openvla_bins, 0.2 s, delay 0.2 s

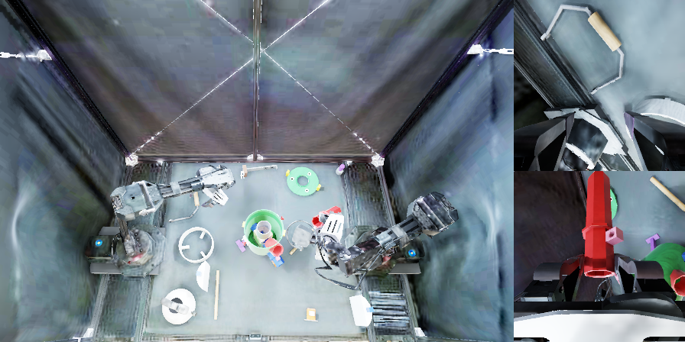R 199 160 927, -12 -33 94, -25 92 30, 36. L -236 116 1155, -59 43 68, 72 67 20, 49. Camera 1228, 1 -45 -89

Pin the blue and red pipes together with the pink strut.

121 158 115 133 79 120 0 133 120 150 188 129 110 203
